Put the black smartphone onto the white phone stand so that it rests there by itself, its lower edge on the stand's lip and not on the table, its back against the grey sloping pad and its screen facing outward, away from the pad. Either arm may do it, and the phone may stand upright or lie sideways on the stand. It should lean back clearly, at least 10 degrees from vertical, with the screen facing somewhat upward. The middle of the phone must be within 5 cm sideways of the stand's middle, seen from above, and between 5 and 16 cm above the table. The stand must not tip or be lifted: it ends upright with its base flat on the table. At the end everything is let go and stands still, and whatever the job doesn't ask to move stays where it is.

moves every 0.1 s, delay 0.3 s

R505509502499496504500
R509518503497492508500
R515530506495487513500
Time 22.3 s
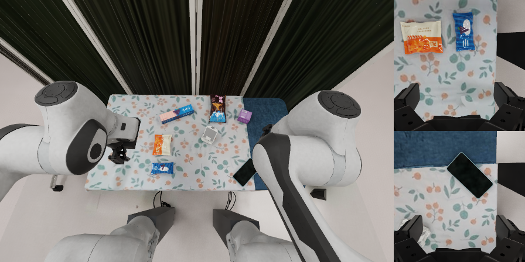C567 R565641289501600501495501400085e559557170 L439643292501600500497500400085e435558174

R518542509493484517500
R518549511492482519500
R518552513491481519500
R518551514490481519500
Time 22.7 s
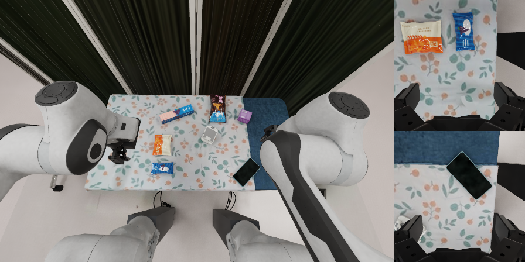C567 R568644289494600500504500400085e561556172 L439643292501600500497500400085e435558174

R518548515491481518500
R518547516491481518500
R518547515491481518500
R517548512490481518500
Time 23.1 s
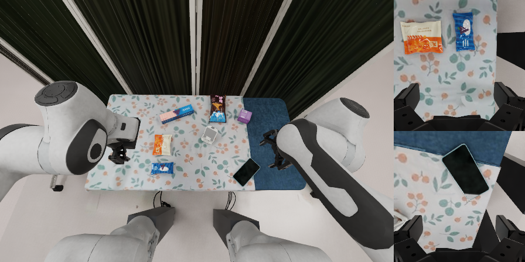C567 R574658289476597490523495403085e567552187 L439643292501600500497500400085e435558174

R517549511490480518500
R515550509490480518500
R513551507490480518500
R510552504490480519500
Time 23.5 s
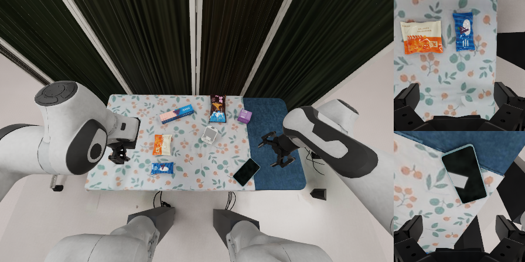C567 R579671291462590477543495410085e569550210 L439643292501600500497500400085e435558174

R507550501490482518500
R505539501492487514500
R500532500495492509500
R496525499498496506500
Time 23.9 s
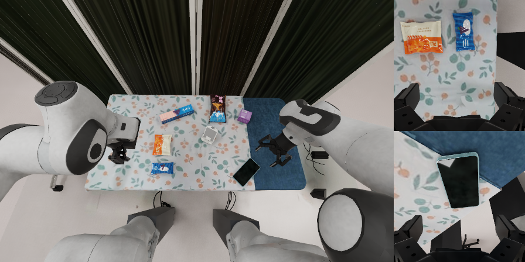C567 R582685292454580461561497421085e569555235 L439643292501600500497500400085e435558174

R492519497499498505500
R493515496500499504500
R494514497501500503500
R495515496501501503500
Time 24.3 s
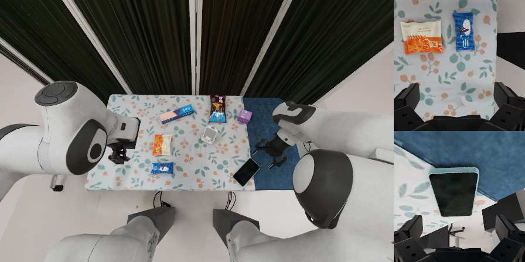C567 R583695290452573452569497427085e569562249 L439643292501600500497500400085e435558174

R495515496501501503500
R495516495
R495516495
R495515495
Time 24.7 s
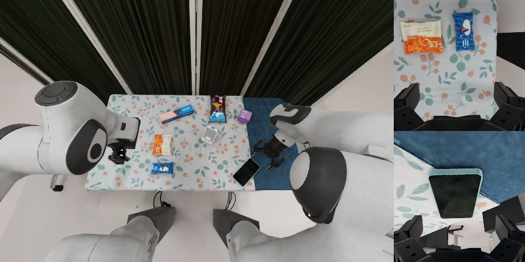C567 R582698289451573451569498428085e569564251 L439643292501600500497500400085e435558174

R496513497
R497510498
R498508499
R498507499
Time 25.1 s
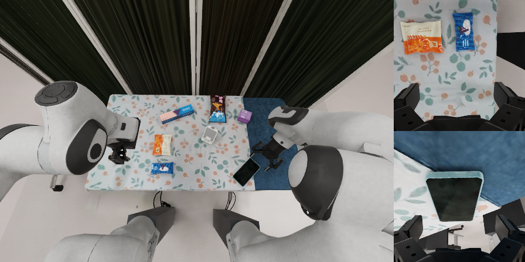C567 R581700288451572451569498428085e569564252 L439643292501600500497500400085e435558174

R498506499
R499506499
R499505499
R498505499
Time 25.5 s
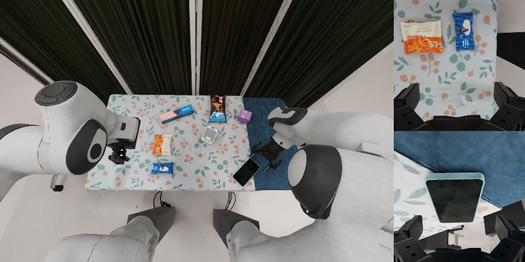C567 R580701288451572451569499428085e569565252 L439643292501600500497500400085e435558174

R498505499
R498505499
R498505499
R498504500
R499504499
R500503500
hold
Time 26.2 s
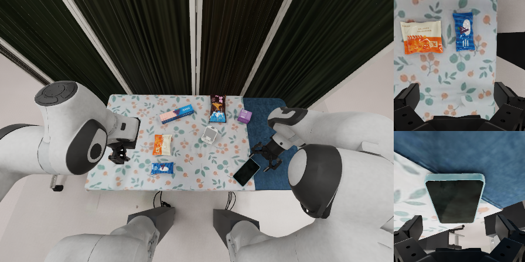C567 R580702288450572452569499428085e570565253 L439643292501600500497500400085e435558174

hold
hold
hold
R492508496
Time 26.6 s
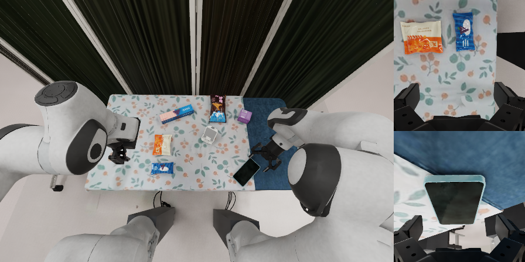C567 R580702288450572452569500427085e570565253 L439643292501600500497500400085e435558174

R487515492
R483519489
R487515490
R490513490
R492510492
R493509493
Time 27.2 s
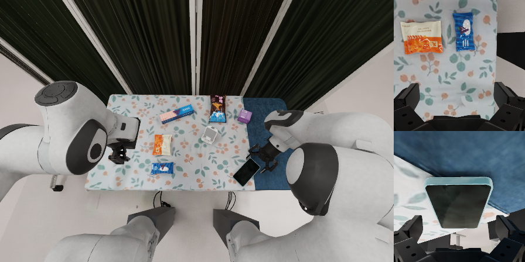C567 R577706286449572453569500427085e569566254 L439643292501600500497500400085e435558174

R493508494
R494506495
R494505495
R494506495
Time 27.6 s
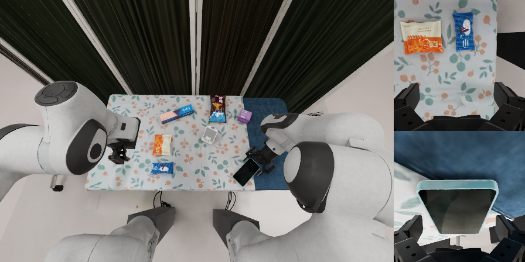C567 R575710284449572452569500427085e569567255 L439643292501600500497500400085e435558174

R494506495
R494506495
R496505496
R497503498
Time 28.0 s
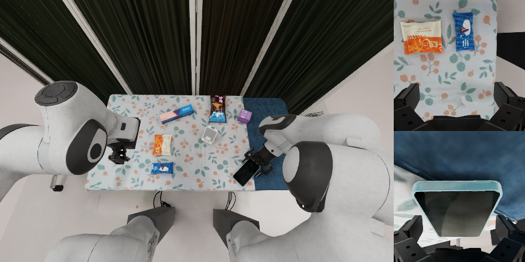C567 R573711283449572452568500427085e569567256 L439643292501600500497500400085e435558174

R498501499
hold
hold
hold
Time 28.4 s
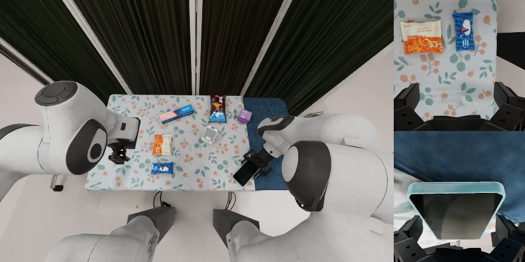C567 R572713282449572452568500427085e569567256 L439643292501600500497500400085e435558174

hold
hold
hold
hold
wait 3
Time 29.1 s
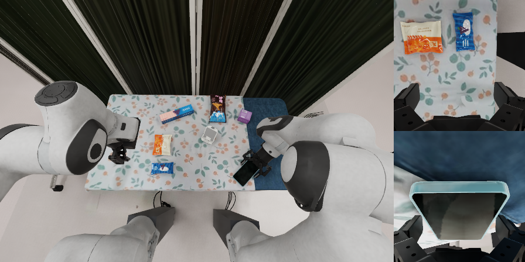C567 R572713282449572452569500428085e568567256 L439643292501600500497500400085e435558174

hold
hold
hold
hold
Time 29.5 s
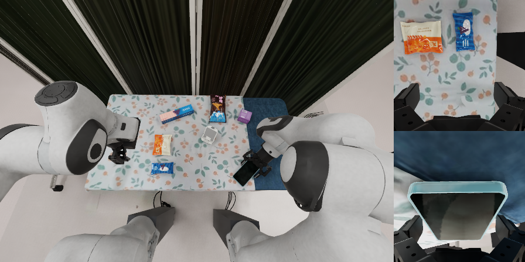C567 R572713282450572452569500427085e568567256 L439643292501600500497500400085e435558174

R499500500500499500460
R500500500500499500460
R500500500500500500460
R501501497499499500460
R500501497499499500460
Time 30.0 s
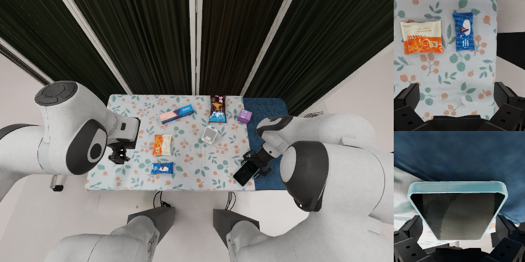C567 R572713282449572452569500427080e568567256 L439643292501600500497500400085e435558174

R500501497499499500460
R500501497
R500501497
R500501497
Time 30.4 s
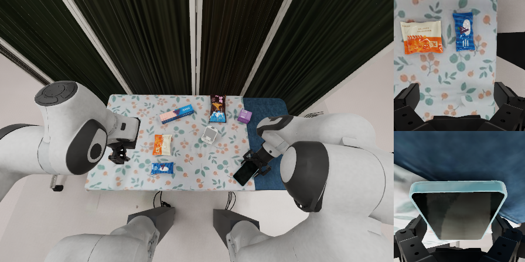C567 R572713282449572453569501427075e568566255 L439643292501600500497500400085e435558174

R500501497
R500490498500499499490
R499480498501499498490
R495460501506497495490
R491441505510496491490
R482426512515495488490
R473418517518496487490
R477435511514498491490
R472443512515498491490
R471450514516497489490
